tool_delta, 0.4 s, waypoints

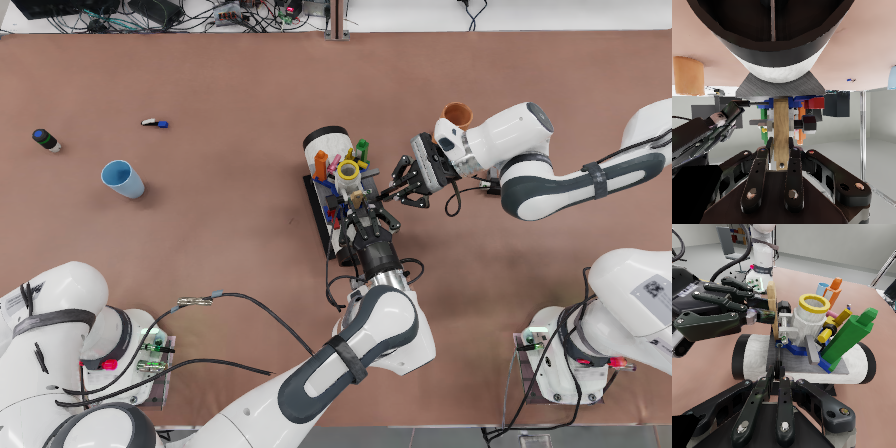R 119 848 391, -72 68 -13, -29 -13 95, 11. L 43 788 345, -28 12 95, -96 0 -28, 24. Camera 1038, 0 94 35, 100 0 0

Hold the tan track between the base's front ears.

R504501504500500500489 L500500500500500500476
